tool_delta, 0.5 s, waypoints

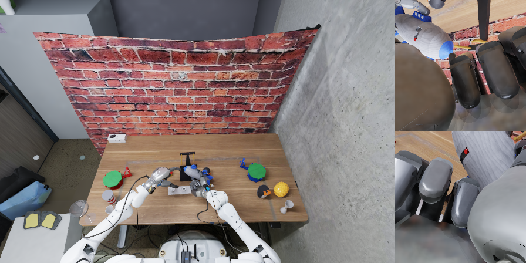R -24 1158 633, -52 -24 82, 53 -84 9, 65, tips -74 -127 230, -71 -211 230, -30 -140 134, -6 -137 140, 10 -146 127. L -137 1133 587, 57 81 12, 7 -20 98, 90, tips -73 120 218, -75 228 216, -28 153 120, -7 157 116, 12 162 110. Camera 1339, -1 76 65, 100 1 0

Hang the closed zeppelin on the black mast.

R500448535533521452456t500500500i500500500m500500500 L500500500500500500502t500500500i500500500m500500500
